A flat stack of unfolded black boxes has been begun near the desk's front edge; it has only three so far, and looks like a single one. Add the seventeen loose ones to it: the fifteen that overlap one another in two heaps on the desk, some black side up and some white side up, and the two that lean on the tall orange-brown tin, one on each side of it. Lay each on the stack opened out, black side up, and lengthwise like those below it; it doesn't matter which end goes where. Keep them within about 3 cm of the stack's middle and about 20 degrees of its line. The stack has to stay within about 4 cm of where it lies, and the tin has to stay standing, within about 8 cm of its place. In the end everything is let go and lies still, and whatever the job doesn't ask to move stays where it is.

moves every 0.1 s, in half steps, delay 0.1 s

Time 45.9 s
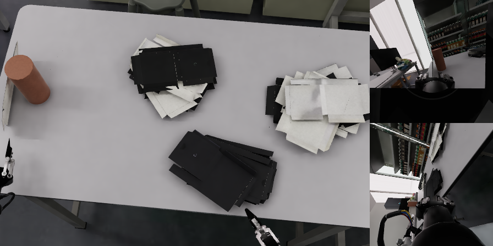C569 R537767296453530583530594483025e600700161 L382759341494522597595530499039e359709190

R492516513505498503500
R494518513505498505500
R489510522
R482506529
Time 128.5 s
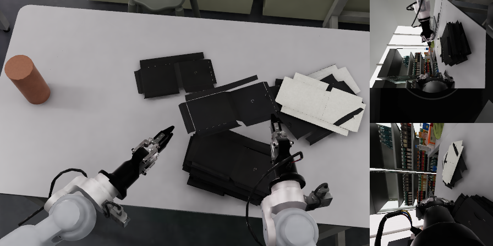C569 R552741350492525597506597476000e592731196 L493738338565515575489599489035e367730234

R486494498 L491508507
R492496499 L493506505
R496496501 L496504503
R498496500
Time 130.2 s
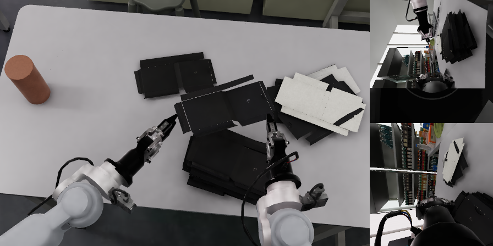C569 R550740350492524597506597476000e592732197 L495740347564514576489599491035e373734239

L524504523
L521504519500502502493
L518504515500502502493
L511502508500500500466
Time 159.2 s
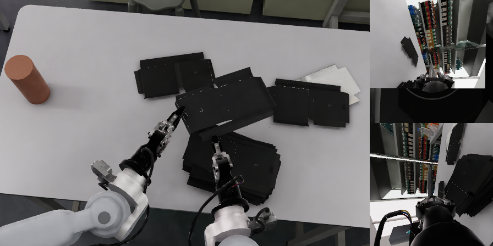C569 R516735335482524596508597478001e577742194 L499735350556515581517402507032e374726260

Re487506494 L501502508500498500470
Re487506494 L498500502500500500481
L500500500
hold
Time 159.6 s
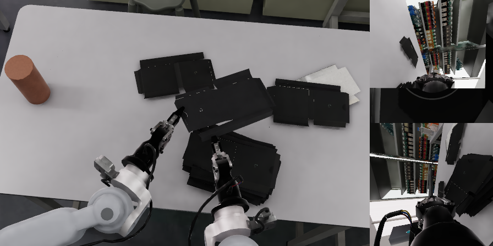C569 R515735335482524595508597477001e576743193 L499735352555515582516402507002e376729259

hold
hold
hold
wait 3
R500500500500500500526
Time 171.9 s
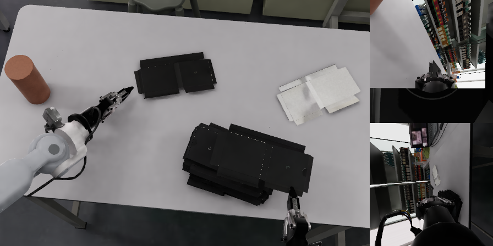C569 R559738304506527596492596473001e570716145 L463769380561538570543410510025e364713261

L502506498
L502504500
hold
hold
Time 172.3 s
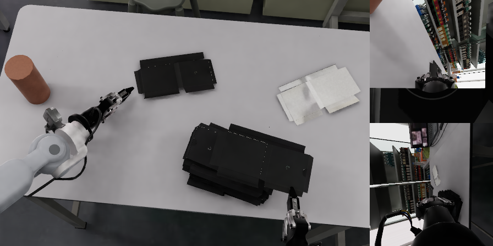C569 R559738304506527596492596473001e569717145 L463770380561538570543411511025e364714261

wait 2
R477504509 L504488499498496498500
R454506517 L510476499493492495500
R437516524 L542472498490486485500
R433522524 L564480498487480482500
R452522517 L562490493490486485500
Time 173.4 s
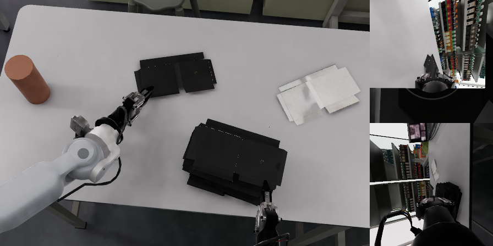C569 R545745309506526596492596475001e563728152 L479768379552540575526408531025e375723264

R496534501 L574494497489484483500e569556504
R498530498 L570500496489484483500
R498520498498500500529 L568500498489482483500
R498512498498500500529 L569502500487478482500
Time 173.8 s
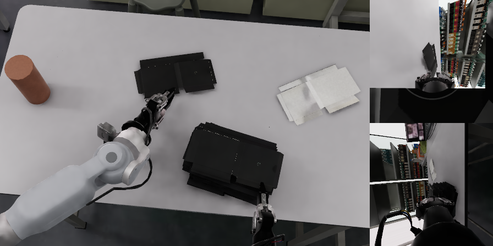C569 R545751310506526596492596475006e562728152 L495768378547541579510409541025e389734266

R498506498498500500523 L556500498490484485500
R500506498500500500507 L532516499492490489500e555540478
R502504498 L511534504493488491500e549542464
R519506477 L504532499495492493500
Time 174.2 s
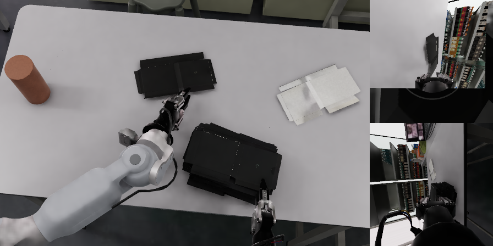C569 R545751310506526596492596475029e562727151 L503770377544541580500411546025e399740265

R536506458 L498510502
R547502447 L493496505
R550496444 L495496505
R533496461 L497496505e510510486
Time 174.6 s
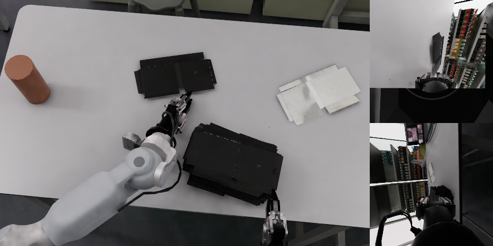C569 R552751302506525597491596475029e564719144 L504773377543542580497412547025e403743262

R517472479498500498495 L496496503e514512484
R506442489498500500495
R503446493
R517486518498496498500
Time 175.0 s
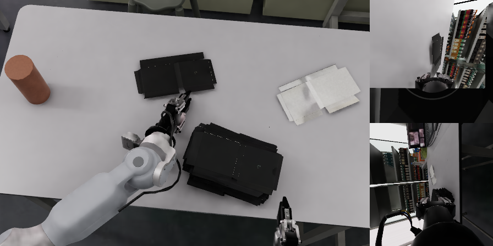C569 R555743298507526596492596474025e567712141 L503773377543541580497412547025e404744260

R535522541495490495500
R544526550495490493500 Le512510488
R548524551495492493500 Le514512486
R549518555497494494500
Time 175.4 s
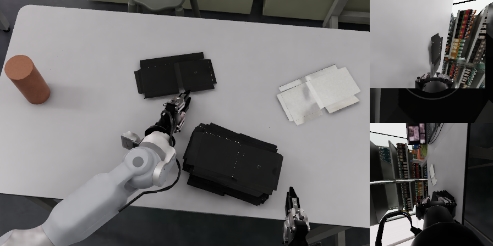C569 R561746305501530595495595470025e573715146 L503772377543541581497412547025e405745260

R553518559497494494500e532534554
R536514541
R538512541499498496500
R540518549498496498500
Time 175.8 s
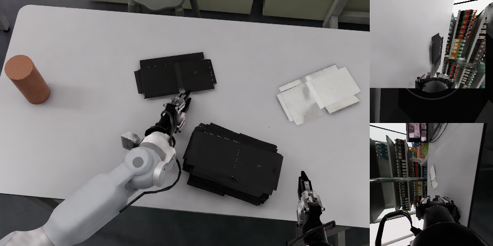C569 R569749315499531595499595469025e579720155 L503772377543541581497412547025e405745259

R549520557495494497500
R536514539 Le511508490
R538512539499498496500 Le513508490
R540518549497496496500
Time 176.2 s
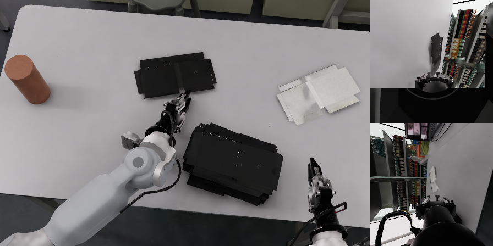C569 R576752324496533594502594467025e585723164 L503772377543541581497412547025e406746258

R549520557495494497500
R534514539
R536516539497496496500
R537522547497494496500
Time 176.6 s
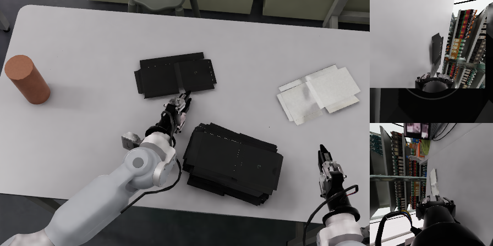C569 R583755334493535593506594465025e590725174 L503772377543541581497412547025e407747257

R553520557497496496500
R536516539
R536516541497496496500
R538520549495494497500
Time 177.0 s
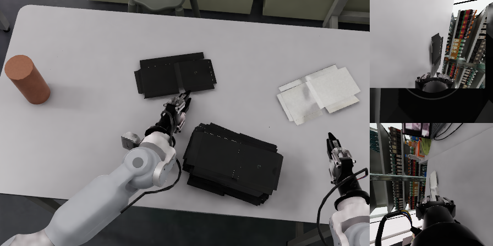C569 R591758342491536593508593464025e593726182 L503772377543541581497412547025e407747257

R553518559497496496500
R536514539
R538518537497496496500 Le509506495
R537522543495492497500 Le509506493
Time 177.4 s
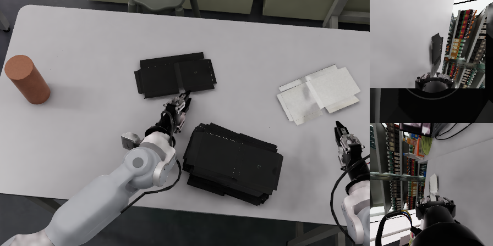C569 R598761351488538592511592463025e596726192 L503772377543541581497412547025e407747257

R545518546497494496500
R538516539497496496500
R526512522
R516516514
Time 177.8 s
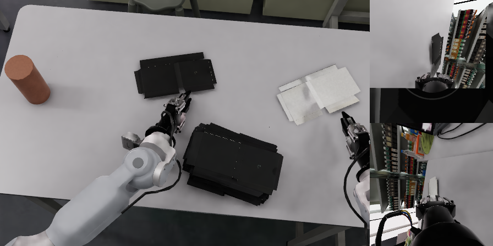C569 R604764359485540590515591462025e598726201 L503772377543541581497412547025e408747256

R509526509498498498500
R507528509
R507522507498498498500
R505518505
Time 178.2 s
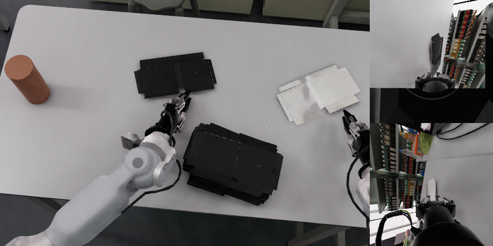C569 R606768361484541590517591461025e598727205 L503772377543541581497412547025e408747256

R505516505
R505518505500498498500
R505518505
R505514503
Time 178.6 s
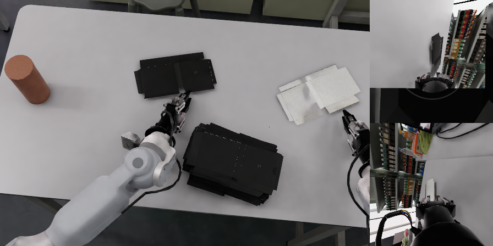C569 R607770362484542590518590461025e597727207 L503772377543541581497412547025e408747256

R502508502
hold
hold
hold
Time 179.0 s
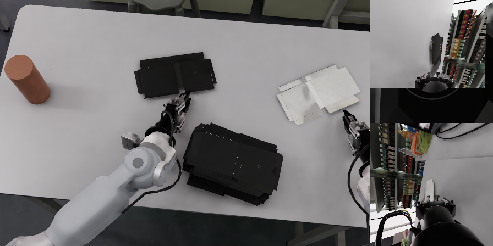C569 R607771362484542589518590461025e597727207 L503772377543541581497412547025e408747256

hold
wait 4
L507504507504500499500
L516506514508500501500
L520510525
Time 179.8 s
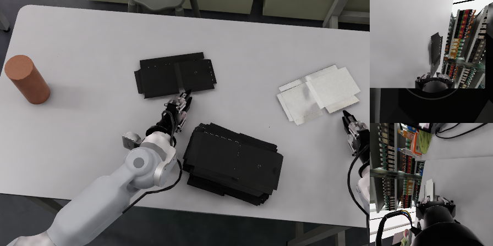C569 R607772362484542589518590461025e597727207 L504772378543539581497411545025e409748256

L523508533
L518500538
L517502532
L509502519500498500475
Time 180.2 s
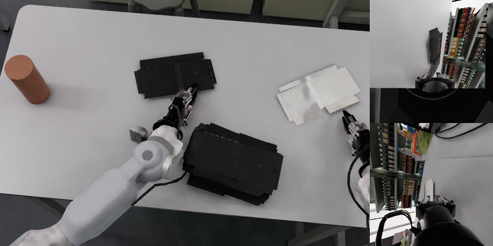C569 R607772362484542589518590461025e597727207 L509774385543539582497410544025e414747260

L503500508500500500475
L500500502500500500485
hold
hold
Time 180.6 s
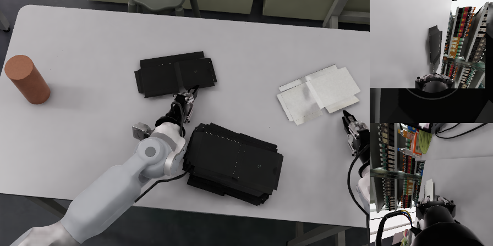C569 R607772362484542589518590461025e597727207 L509774385543539582497410544000e415747261

hold
L498474502
L498446500
L502408502
L502390502
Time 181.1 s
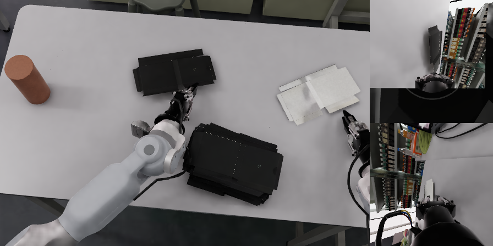C569 R607772362484542589518590461025e597727207 L509768385542540582497411545000e414746263

L509388476508514497500
L512398448512526496500
L508436432508522499500
L512460429506516499500
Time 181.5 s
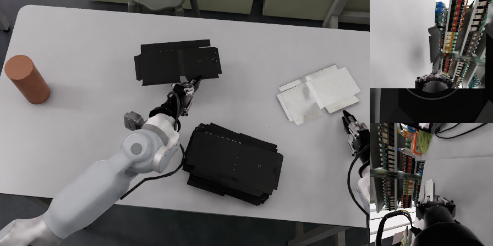C569 R607772362484542589518590461025e597727207 L510748378552535578501409541000e406743264

L517472425504516497500
L510484446502512500500
L510486446502512500500e484508472
L513484435504514499500e483510466
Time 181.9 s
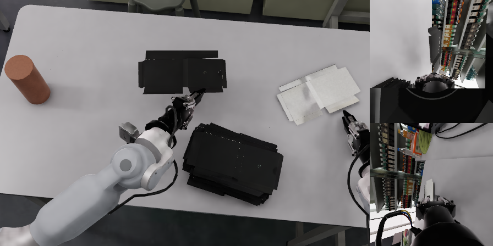C569 R607772362484542589518590461025e597727207 L513744366559533573504408538000e400743260

L513482425504514497500
L507486450504510497500
L508486448504510499500
L511484438502512500500
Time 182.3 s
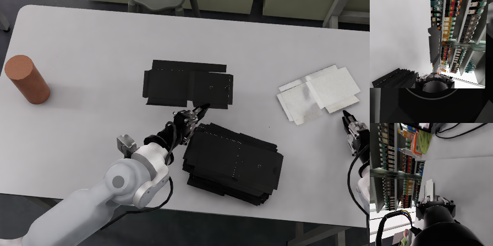C569 R607772362484542589518590461025e597727207 L515741356565531570506407536000e397744255

L515480423504516497500
L510486446502510498500
L510490446502510500500e488504473
L513484435504514499500e485504470
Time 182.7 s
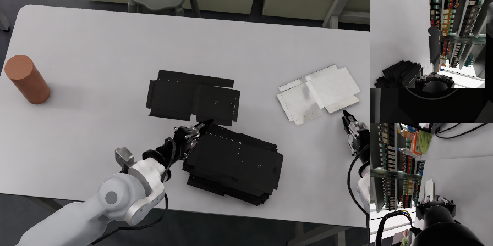C569 R607772362484542589518590461025e597727207 L518738343571529564508406533000e392744250

L513482425504514497500
L507486450502508498500
L510488448504510497500
L510488444504514497500
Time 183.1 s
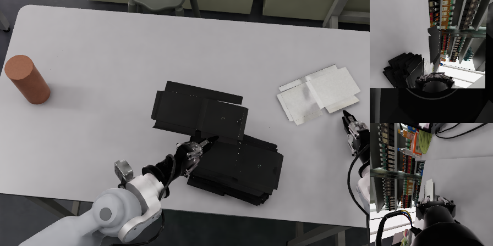C569 R607772362484542589518590461025e597727207 L520735332576526559509405531000e389744246

L510492442502514498500
L507490454502510498500
L506494461502508500500
L504496475
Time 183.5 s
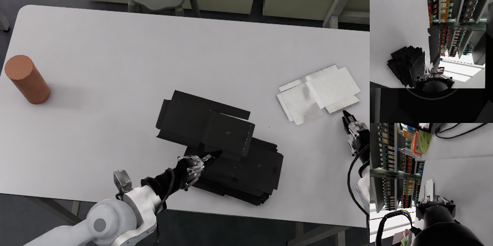C569 R607772362484542589518590461025e597727207 L521734323581525554510405529000e386743243

L503500481502506500500e496502486
L503502481502508498500e494500485
L502502484502506498500
L500502486502506498500
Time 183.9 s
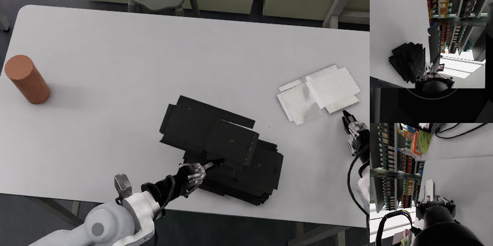C569 R607772362484542589518590461025e597727207 L522734319583524550511404527000e385743241

L502502486502506498500
L500504486502506500500
L500506486502506500500
L501504492
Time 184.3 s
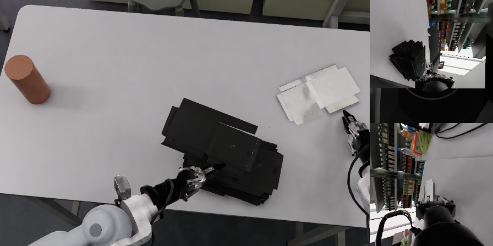C569 R607772362484542589518590461025e597727207 L523734316586522547511404525001e383742240

L499504496
hold
hold
R499502504498498502500
R497504507497496505500
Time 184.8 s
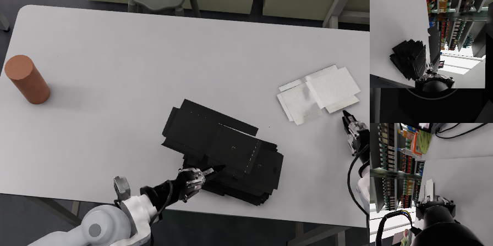C569 R607772362483542589518590461025e597727208 L523734315586522546511404525001e383741240

R498504510497496507500
R500506510497496507500
R501508506
R502506502e510488502
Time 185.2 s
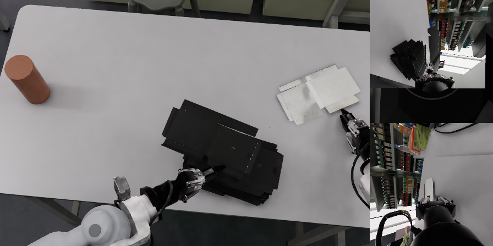C569 R607773364479543588516590460025e598727211 L523735315586522546511404525001e382741240

R498506500e512486500
R502506500
R504506499
R504506499
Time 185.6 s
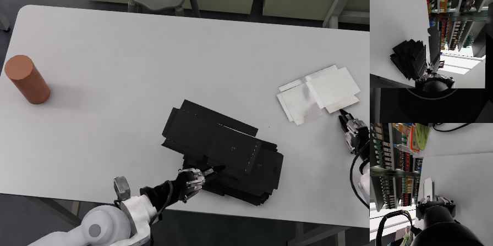C569 R606774364479543588516590460024e598726211 L523735315586522546511404525001e382741240

R502506500
R500506500
R500508500e508490501
R500510500e510488500
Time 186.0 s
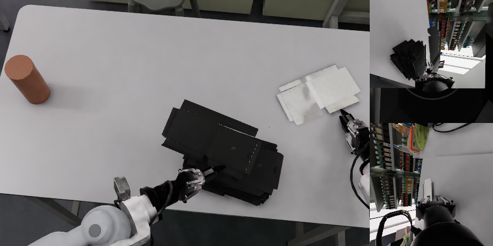C569 R606775364479542588515591460024e599726211 L523734315586522546511404525001e382741240

R502512498
R500500500500500500500
hold
hold
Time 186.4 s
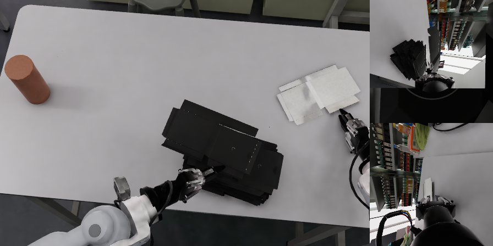C569 R606775365479542588516591461024e600725212 L523734315586522546511404525001e384742240

hold
R502502500 L525506490496500503500
R502500500498502498500 L552514482494498503500
R500500514 L567518476494498503500
R494500527 L567530476492498503500
R494500527 L550524484
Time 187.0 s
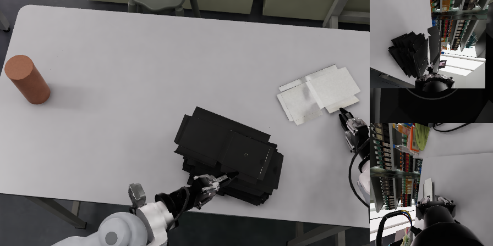C569 R606775367480543588516590460024e599725214 L534738311585526546513405529001e392746241

R496500525 L533542489
R496500527 L519562495498498502500
R495500519 L511552494e515512478
R497500509500502500476e505492507 L506536497e511508478
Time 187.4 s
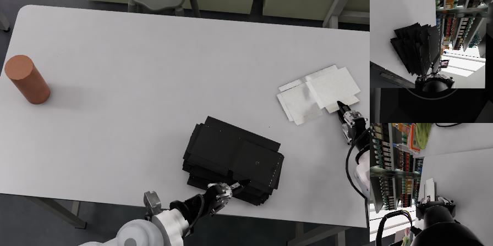C569 R605775371480543588516590460024e598726218 L538746309584527546513406530001e396749240

R502502502500502500476e508490501 L503534504
R500498502502500500485 L499530506500498502530
R501494504 L498516502498500502530
R502474502 L502502498500500500524
